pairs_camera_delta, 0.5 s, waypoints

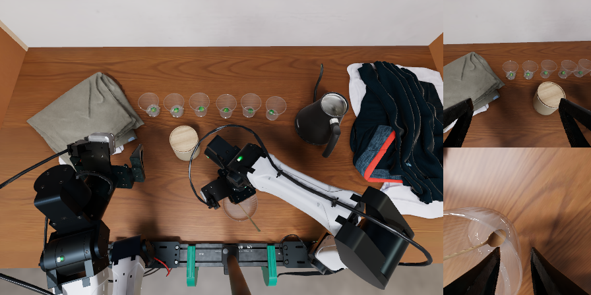R 28 127 717, -13 42 90, -49 -82 31, 34. L -234 2 554, 5 -69 72, 100 5 -2, 94. Camera 786, 0 -33 -94

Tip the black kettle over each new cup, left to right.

R: position x=-2 y=-2 z=-1 rotation rx=+0.0 ry=-0.1 rz=+0.1 grip=+1 | L: position x=-9 y=+4 z=+14 rotation rx=-2.8 ry=-1.4 rz=-2.2 grip=+1
